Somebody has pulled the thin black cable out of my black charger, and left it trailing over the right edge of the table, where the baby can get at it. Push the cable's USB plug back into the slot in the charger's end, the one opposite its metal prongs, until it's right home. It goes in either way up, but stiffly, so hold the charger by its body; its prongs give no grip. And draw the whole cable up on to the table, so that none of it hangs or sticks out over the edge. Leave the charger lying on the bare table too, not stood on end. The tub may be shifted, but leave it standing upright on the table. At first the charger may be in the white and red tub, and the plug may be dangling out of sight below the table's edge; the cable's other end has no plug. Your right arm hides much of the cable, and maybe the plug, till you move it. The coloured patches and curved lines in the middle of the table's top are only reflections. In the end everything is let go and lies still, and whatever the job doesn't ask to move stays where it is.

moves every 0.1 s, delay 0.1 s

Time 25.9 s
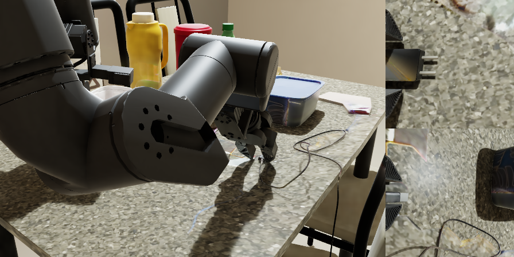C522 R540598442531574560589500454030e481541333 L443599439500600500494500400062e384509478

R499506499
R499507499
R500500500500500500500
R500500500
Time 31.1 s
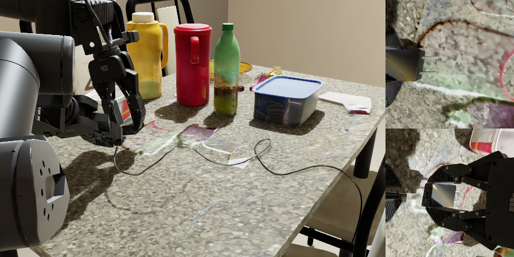C522 R465585436534563570594472479014e457542312 L469586452524597495594476474038e372512479

R501497509 L501499500
R502497509501499499490
R503497509
R503497509
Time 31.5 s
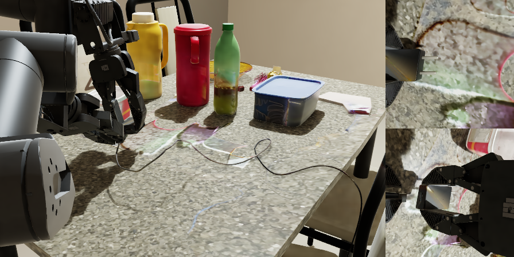C522 R465584439534562570594471480014e458543315 L469586452524597495594475475038e372512479

R502497506 Le503494503
R501497504 Le503494503
R500497502 L500498502
R500497502
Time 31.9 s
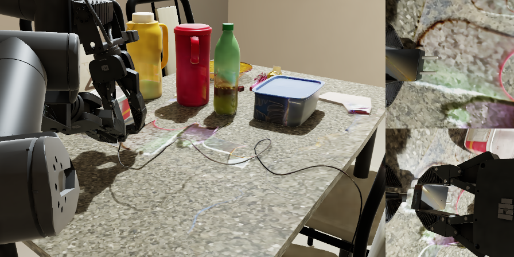C522 R466584440534562570593471480014e458543316 L469586452525597495594475475038e373511480

R500497502
R500497502
R500497502
R500498502
R500498501
hold
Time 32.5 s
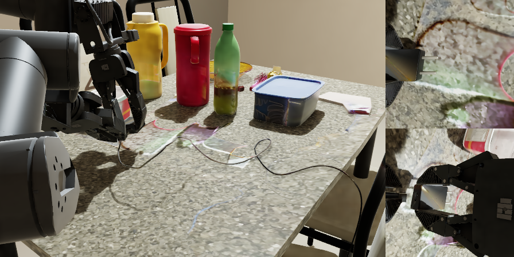C522 R466584440534562571594471480014e458543316 L469586452525597495594475475038e373510480

hold
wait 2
R500500501500500499490
R500500502499501498490
R500501503498502497490
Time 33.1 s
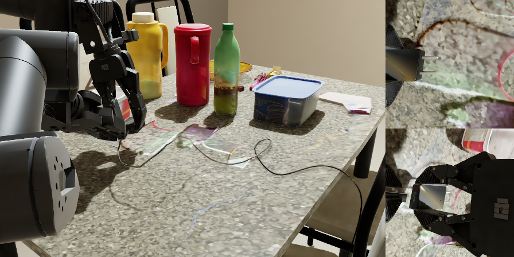C522 R466584441535561571593470480014e458544317 L469586452525597495594475475038e373510480

R499501504498502496490
R499501505498501496490
R499501505498501496490
R500501504499502496490
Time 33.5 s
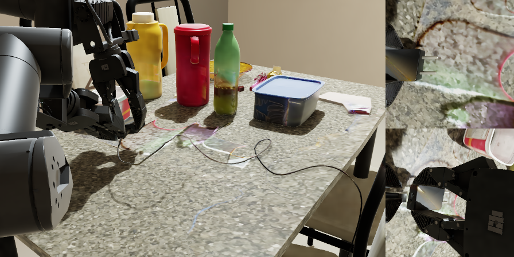C522 R466584442540561568591465478014e455545321 L469586452525597495594475475038e373510480

R499501503
R499501503
R501501504
R502501504e506501508
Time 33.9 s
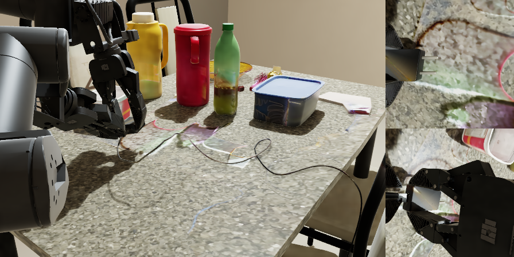C522 R465583443543561567590462477014e454546323 L469586452525597495594475475038e373510480

R502501504e508501508
R504500504
R503500505
R503500506
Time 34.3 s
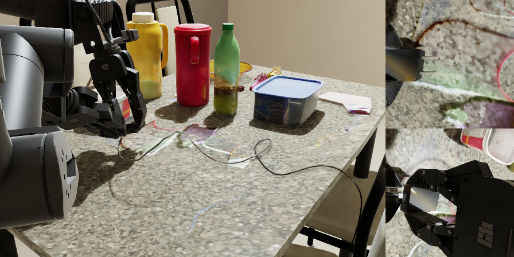C522 R466584445542561567590462477014e456546326 L469586452525597495594475476038e373510480

R503500507
R502500507
R503499508 L500500497
R503499508 L500500496
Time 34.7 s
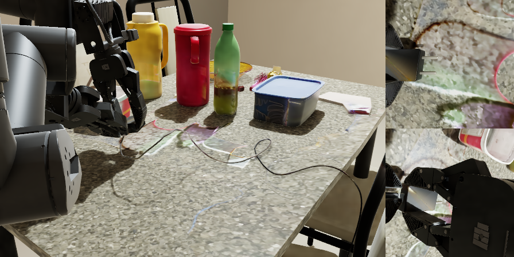C522 R466584447543561567590462477014e456547328 L469586453525597496594475476038e373510480

R504499508e508501510 L500499494
R503499508e509501510 L501500495
R504499509 L501499494
R500500500 L501499491
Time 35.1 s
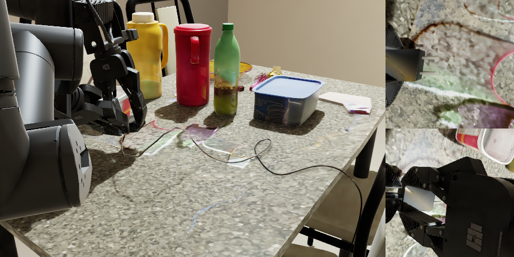C522 R466584449542561567590462478014e458547330 L469586455525597497594475477038e373510480

R500500500 L500499489
L500499489
R500500501 L500499491
R500499500 L500500491
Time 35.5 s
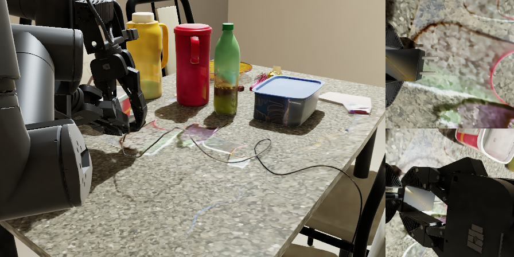C522 R467584449543561567590462477014e458547330 L469586455525597497594475477038e373510480

R500499499 L500500490
R500499498 L500499491
L500500491
R500499497 L500500492
R499500495 L500500493
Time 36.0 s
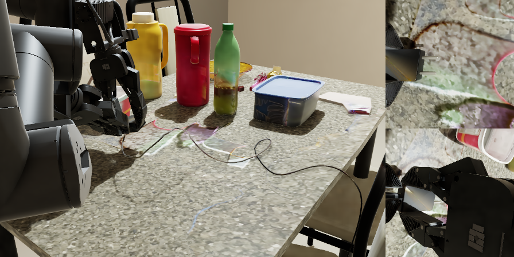C522 R466584448543561567590462477014e458547330 L469586454525597496594475477038e373510480

R498500495 L500500494
R499500498 L500500496
hold
hold
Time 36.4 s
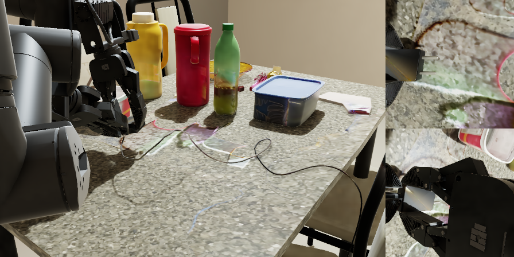C522 R466584447543561567590462477014e458547328 L469586452525597495594475476038e373510480

hold
R499500500500499501517
R499500500500499501517
R499500500500500500514
R501500500499500499506
L500500502
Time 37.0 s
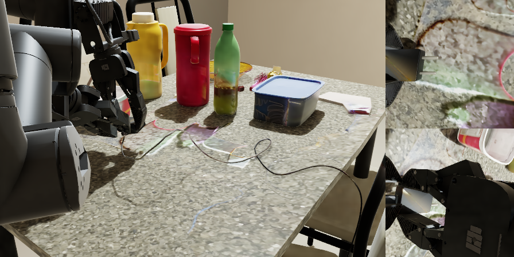C522 R466584447542561567590462478029e458547328 L469586451525597495594475475038e373510480

L500500502
L500500502
L500500502
R500496496 L500500502
R499491491
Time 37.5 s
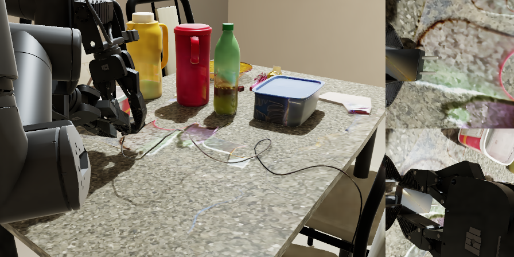C522 R466584447542561567590462478030e458547328 L469586451525597495594475475038e374510480

R503483486501502501500 L500505502501499505490
R507479482501503501500 L499511502502500509490
R520480488501505502500 L502513501503500510490
R530484495501506503500 L501514502504500511490
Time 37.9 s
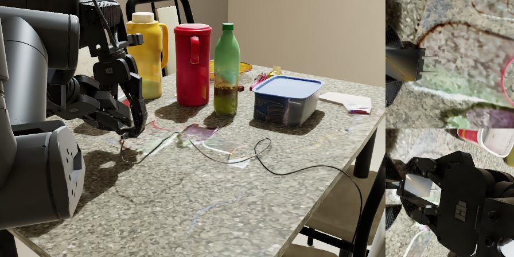C522 R468577442543561566590463476030e457546325 L469589452516599497595484475038e378510479

R536484499502507503500e505501505 L501514502503500511490e532491495
R523489499501505502500e506500504 L501509502502499507490e522488499
R526489499501505501500 L502506505503499504490
R530488499501506502500 L501509503502500503490
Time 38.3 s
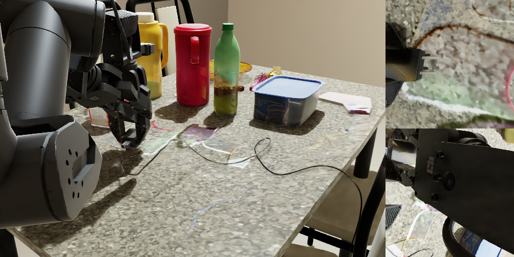C522 R478573441546562563589466469030e458546326 L469593451504600499597496475038e387508477

R537485499502507502500 L500511502501500504490
R523489501502504501500 L500508501e510493499
R525492499501505501510 L500506500e507492501
R530494498501506503510 L501504504
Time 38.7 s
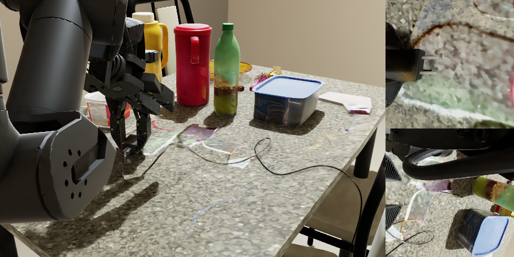C522 R490569440549563561587469462030e459547329 L469597451499600500597501475038e391508476

R538493498502508503508e511500510 L500505503
R524496498501506502500e513499505 L501503501
R529499497501508501500
R533503497501510504500
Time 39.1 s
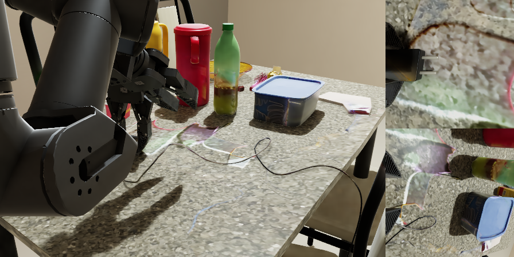C522 R502567439551564557585474453040e462547333 L469598452499600501597501475038e392507476

R537504497502512505500
R536505497502512505500 L500501500500500500522
R535509496502511505500e510499508 L500501500500500500522e503495501
R535510496502511505500e514498505 L500501500500500500520e503495502
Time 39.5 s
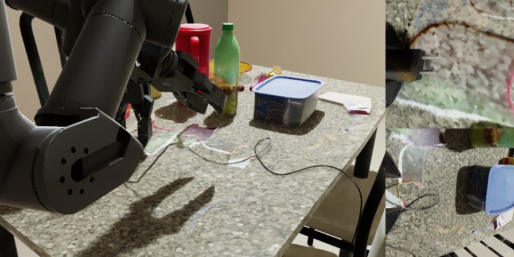C522 R516570438555566550578481440040e461547337 L469599452499600501597501475045e392507476

R526507494500508502500 L501499502501500500509
R524506497501508503500
R529509498502510504500e512498507
R535510496502511505500e517496506
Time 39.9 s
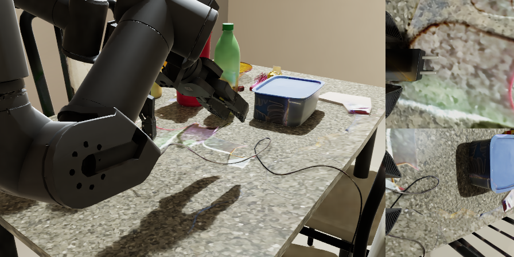C522 R527573437557569544570486430040e465547340 L469599452499600501597501475059e393506476

R524507495500507502500
R524506496501508502500 L500493500
R529509497501510504500 L500485500
R535511496501511505500e521494508 L500481501
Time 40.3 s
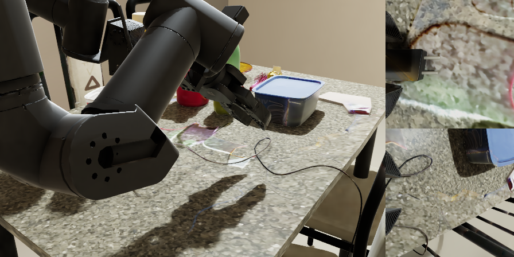C522 R538577435559571538562491422040e469546342 L469597452499600501597501475059e393505477

R523505498502507503500e522493498 L501487502
R526507494500507502500 L498483501
R528510497501509504500 L494474500
R534510496502512505500 L495468501501500498500
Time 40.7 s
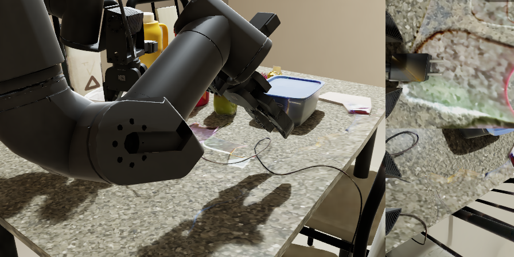C522 R549581434560574532552495415040e476544344 L468590452498600501597502475059e392502479

R522506498501507503500e515494505 L498479501
R516504499501505502500e517493500 L488483501501499496500
R520506497500506502500 L476480501502498494500
R519506498500506503500 L474480501503499494500e472484514
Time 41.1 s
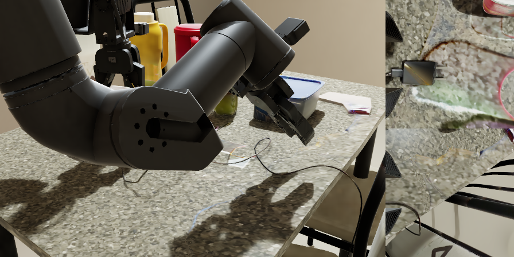C522 R559584432559576527542500409040e480542347 L464581452503600503597498476059e386499482

R511502499500503501500 L473482499503499495500e474481512
R503500501e508497495 L470482501503499495500
Re508497493 L471484501503499495500
R500501498 L473485500502499495500
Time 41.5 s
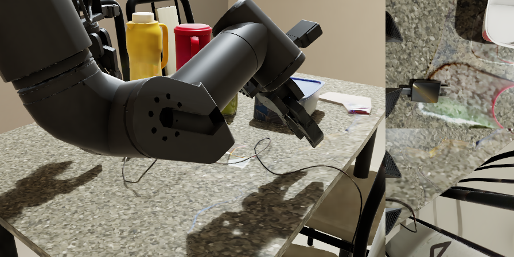C522 R562584432559577525538501408040e483540349 L454574452510599507597492478059e375494487

L475487499502499495500
L479489500502499496500e479484504
L482491498501500497500e486483504
Re506497494 L487492501
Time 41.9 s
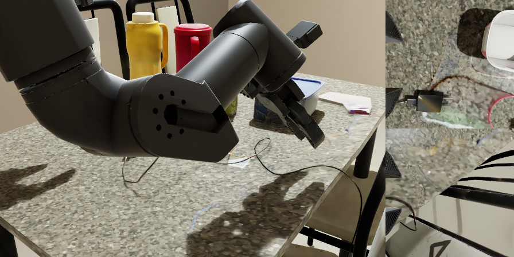C522 R563585432559577525538500408040e484540348 L444569452518598510597485479059e364490488

Re507497493 L490494501501499498500
R501501498 L492495501
L491497500
L493496501501500499500e495490501
